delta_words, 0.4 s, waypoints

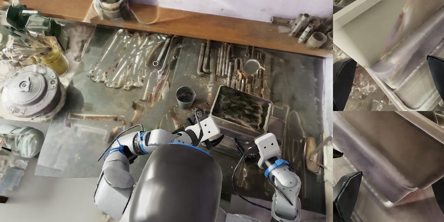R 252 631 225, -30 37 88, 90 -21 39, 75. L 153 630 259, 77 37 53, 46 25 -85, 76. Camera 740, 0 90 44, 100 0 0

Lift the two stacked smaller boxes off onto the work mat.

R left 77 up 46 away 35 tipaway 4 ccw 10 tipleft 1 close 7 L left 34 up 44 away 17 tipnear 1 cw 1 tipright 5 close 7
